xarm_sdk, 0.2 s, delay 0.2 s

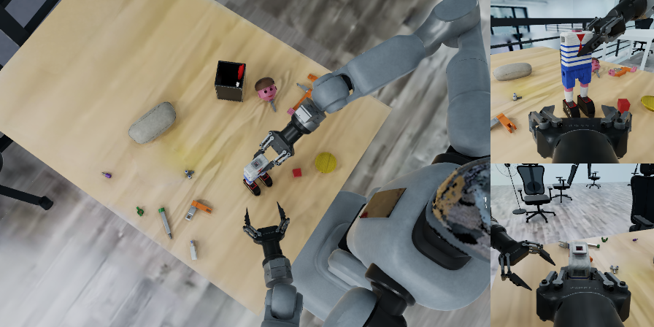R 384 30 179, 23 84 -50, 96 -27 -1, 34. L 316 99 97, 66 -65 -37, -71 -71 -1, 91. Camera 251 250 1356, 14 -18 -97, -82 -57 -1
right.set_servo_cartesian([384.4, 30.0, 179.3, -179.3, -60.3, 73.5])
right.set_gripper_position(284)
left.set_servo_cartesian([315.6, 99.2, 97.0, -178.9, -68.2, -45.9])
left.set_gripper_position(761)

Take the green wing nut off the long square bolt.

right.set_servo_cartesian([384.3, 29.6, 177.9, -179.9, -59.9, 74.1])
right.set_gripper_position(452)
left.set_servo_cartesian([315.7, 99.2, 97.2, -178.8, -68.2, -45.9])
left.set_gripper_position(206)
